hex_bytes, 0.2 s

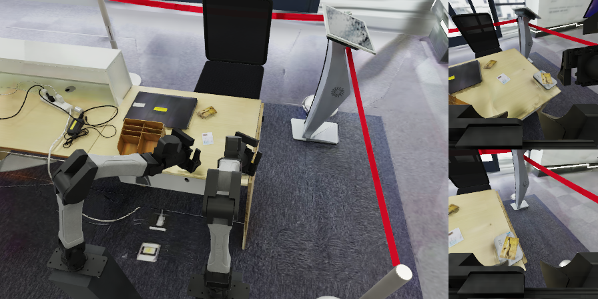R 93 979 774, 49 58 65, 82 -5 -57, 72. L -133 946 782, 56 47 69, 77 3 -64, 70. Camera 1087, 0 75 66, 100 0 0

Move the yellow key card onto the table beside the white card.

7A879686380180480808681575B74183F7D07DC0DE
